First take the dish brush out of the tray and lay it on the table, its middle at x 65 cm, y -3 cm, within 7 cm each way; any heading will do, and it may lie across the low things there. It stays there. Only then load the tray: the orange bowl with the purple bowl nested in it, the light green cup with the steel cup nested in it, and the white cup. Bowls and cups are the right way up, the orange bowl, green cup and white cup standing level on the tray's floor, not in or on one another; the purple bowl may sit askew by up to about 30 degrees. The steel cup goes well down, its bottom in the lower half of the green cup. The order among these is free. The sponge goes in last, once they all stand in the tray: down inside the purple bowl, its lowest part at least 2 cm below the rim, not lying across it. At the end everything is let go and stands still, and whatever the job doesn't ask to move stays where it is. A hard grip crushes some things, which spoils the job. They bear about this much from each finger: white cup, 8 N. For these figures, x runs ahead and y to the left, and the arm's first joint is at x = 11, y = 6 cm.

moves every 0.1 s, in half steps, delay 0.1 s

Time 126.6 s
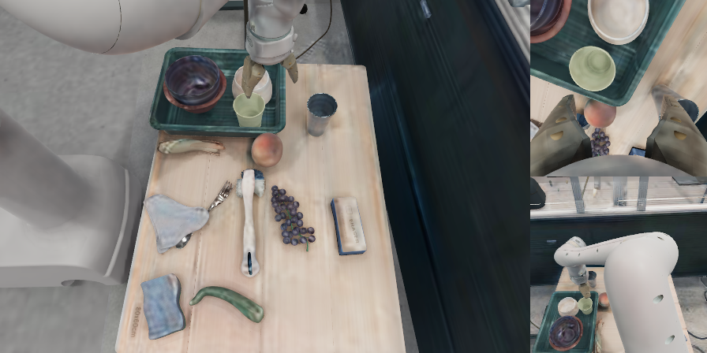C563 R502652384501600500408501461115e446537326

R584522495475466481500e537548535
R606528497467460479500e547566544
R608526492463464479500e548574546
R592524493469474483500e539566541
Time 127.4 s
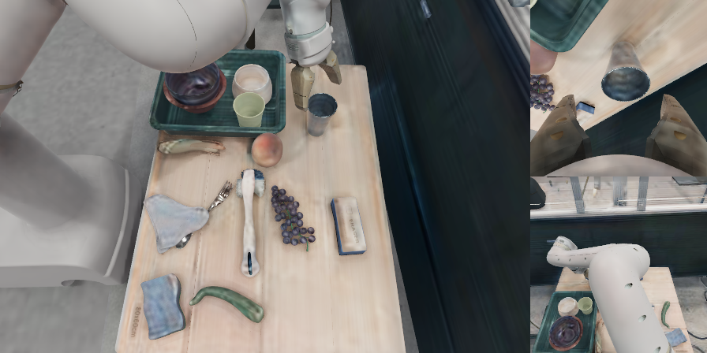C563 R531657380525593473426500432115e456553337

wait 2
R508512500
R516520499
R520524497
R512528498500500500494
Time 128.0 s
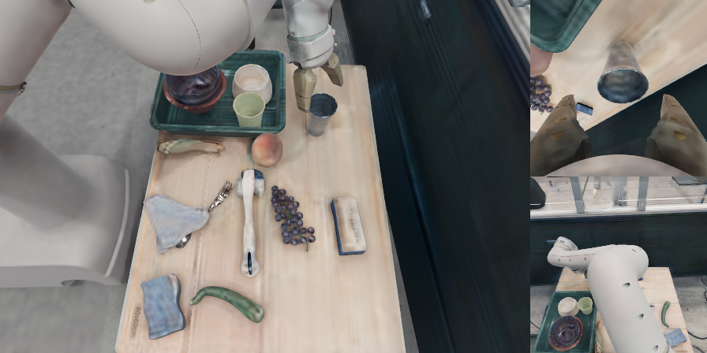C563 R533659380525593473426500433115e457555337

R504530498500500500494
R500532498500500500487
R500534498500500500489
R500534496500500502493
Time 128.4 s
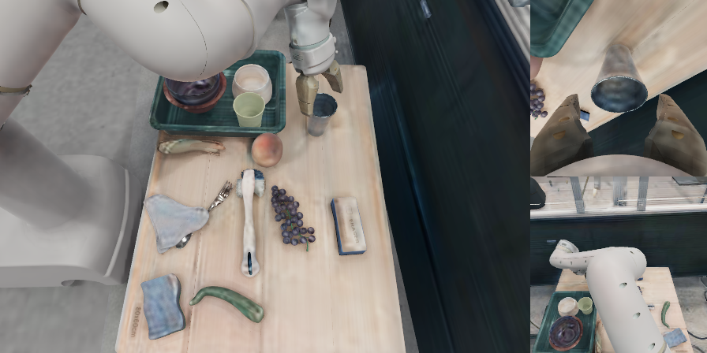C563 R534665380526593473427501432102e459558338

R500526496
R500520496e502504508
R502516498
R500510498498500500494
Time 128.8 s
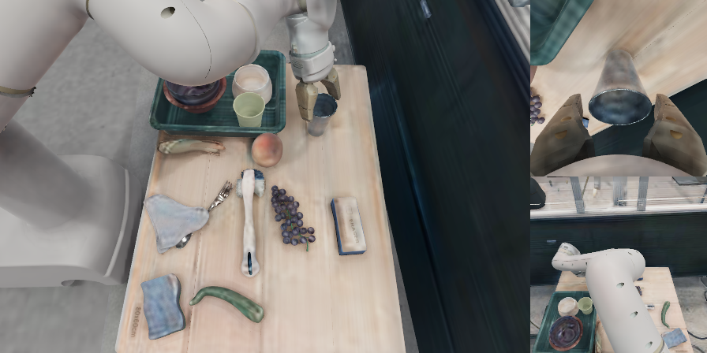C563 R534669380525593473427500432100e459560339

R498506500500500500494
R500502500500500500487
R500502498500502500487
R500500498500502500487
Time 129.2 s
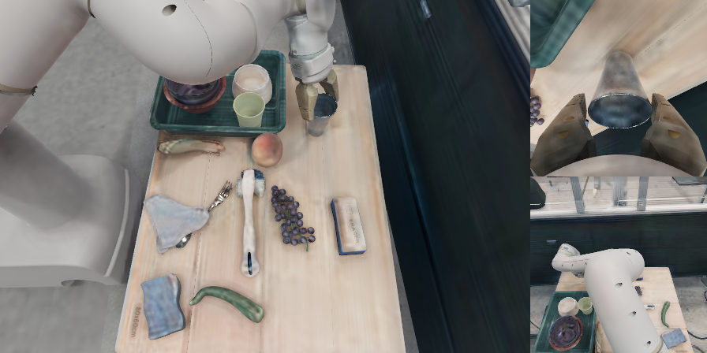C563 R534670380525593473427500432086e460560340

R500502498500500500487
R500502498500500500487
R500502498500500500494
R500500498500500500494
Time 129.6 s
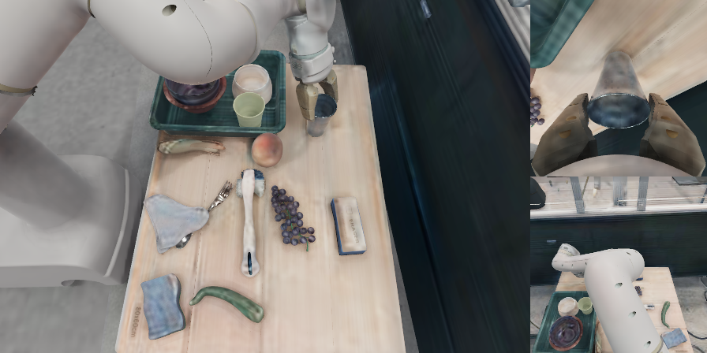C563 R534670380525593473426500432084e459560340

R500464498500500500494
R500426500500500500504
R502398502
R502394504
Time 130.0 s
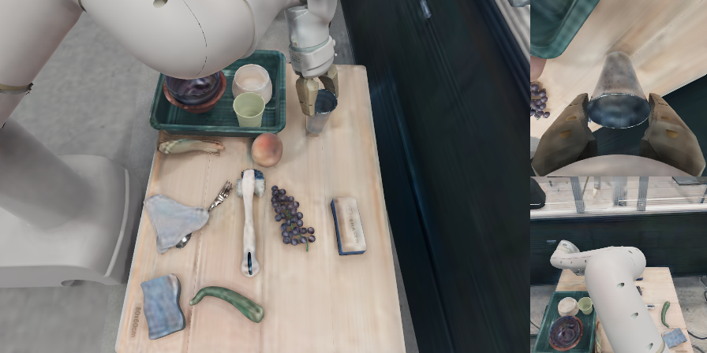C563 R533660379524593472426499433084e457555338

R476404507
R454412509
R442416512
R444416510e454428488
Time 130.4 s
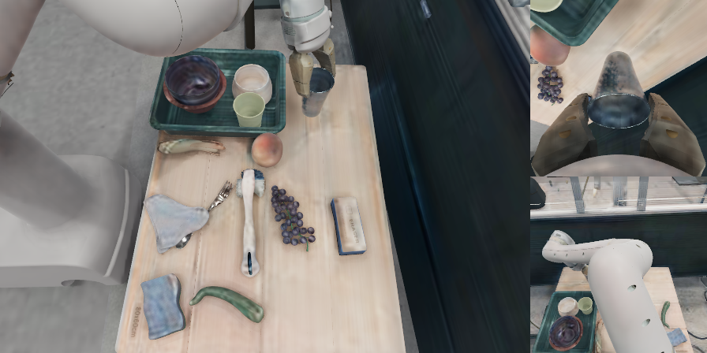C563 R527646380524593473426499432084e452546336

R468446507e468450497
R494470506
R500492504
R500494502
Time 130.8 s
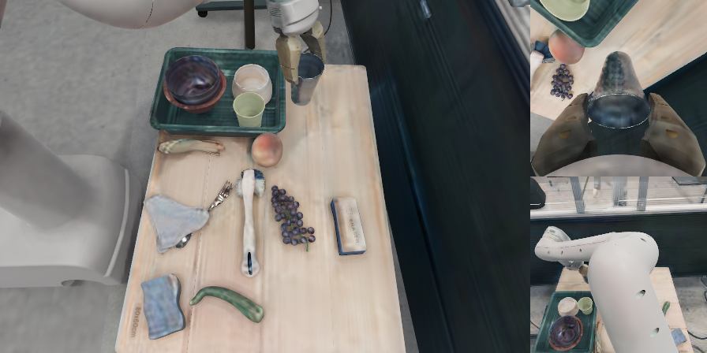C563 R521637381525593473426500432084e447538334

R500494502
R500496502
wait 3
R482502507e494492502
R439510520e482474503
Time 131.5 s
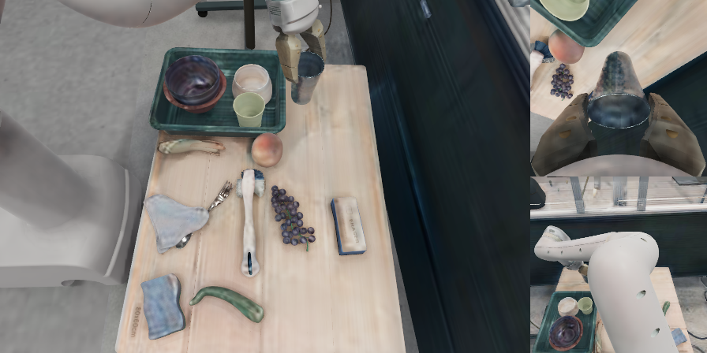C563 R520637381525593473426500433084e446536334

R393518528e466456503
R367520524e456446501
R376516508e456448499
R416506499e468464497
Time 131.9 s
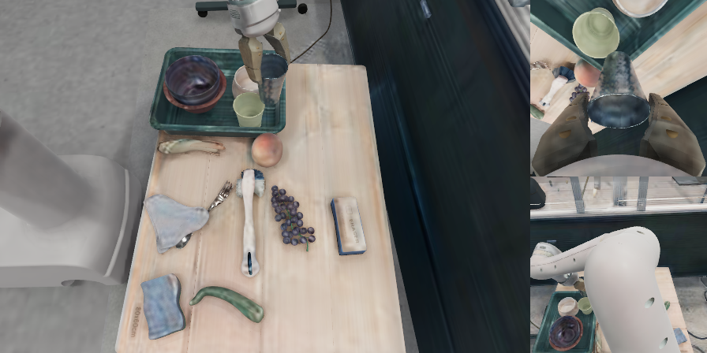C563 R500642385524593473426500433084e441530335

R466498499e484484499
R492498502
hold
hold
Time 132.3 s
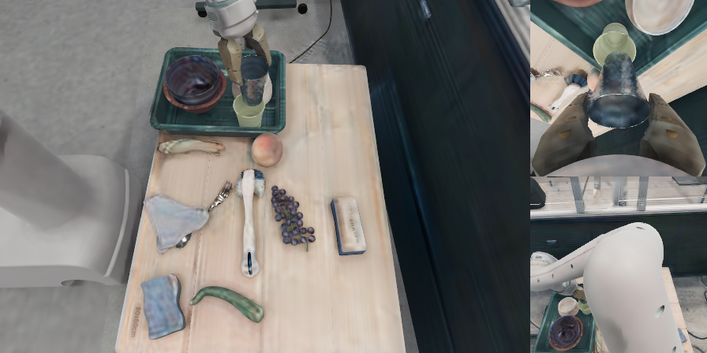C563 R492642385525593473426500432084e438527335

hold
R494510500
R486520502
R482524503
R488530502
R496532500
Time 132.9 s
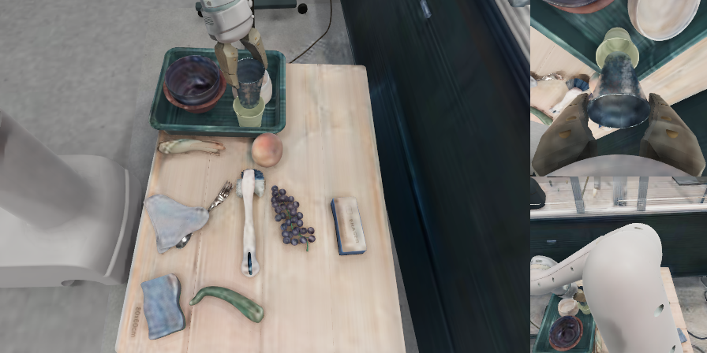C563 R490645385525593473426501433084e438527335

R498534500
R500534500
R500534500
R500536498
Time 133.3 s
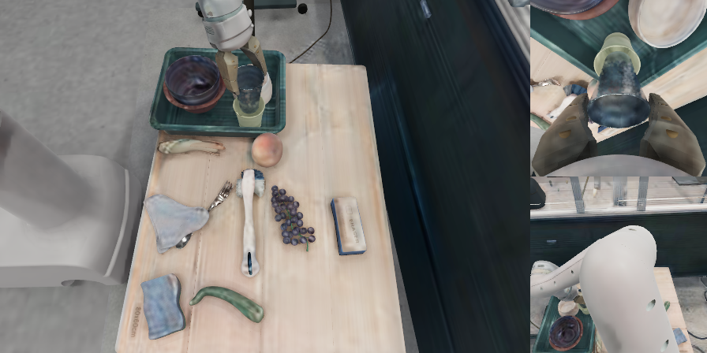C563 R490652385525593474426501432084e441530337

R498528496
R498528496
R500530498
R500534498
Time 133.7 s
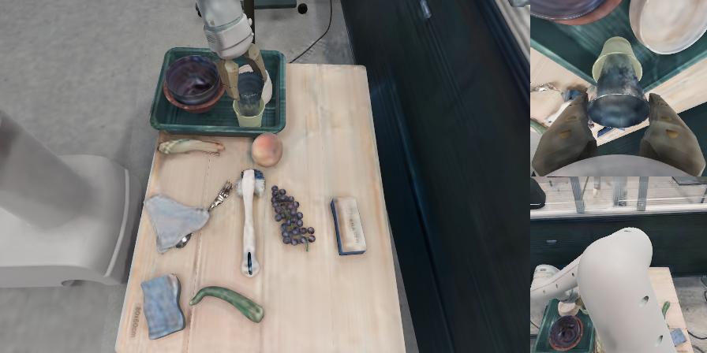C563 R490656385525593474426501432084e442532338

R500534498
R500536498
R500536496
R498528496
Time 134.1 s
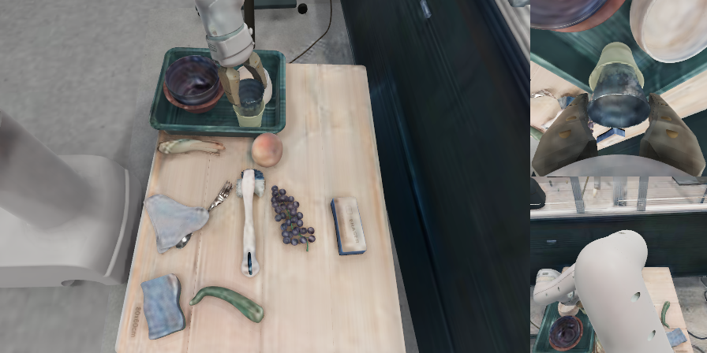C563 R490662385525593474426501432084e445534340

R498522496
R500518498
R500514498498500500518
R500508498498500500518
